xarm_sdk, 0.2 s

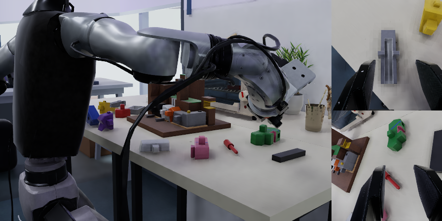R 306 -301 107, 72 56 -41, 24 -75 -62, 32. L 147 322 48, 49 52 -70, 74 -68 2, 46. Camera -232 -733 236, 55 81 -19, 83 -56 0
right.set_servo_cartesian([305.5, -301.0, 106.7, -123.5, -42.2, -27.9])
right.set_gripper_position(330)
left.set_servo_cartesian([146.9, 321.8, 48.3, 178.5, -45.4, 48.5])
left.set_gripper_position(481)

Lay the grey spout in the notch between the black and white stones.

right.set_servo_cartesian([305.5, -300.9, 106.5, -123.5, -42.2, -27.9])
right.set_gripper_position(342)
left.set_servo_cartesian([143.2, 326.4, 47.5, 180.1, -45.4, 48.6])
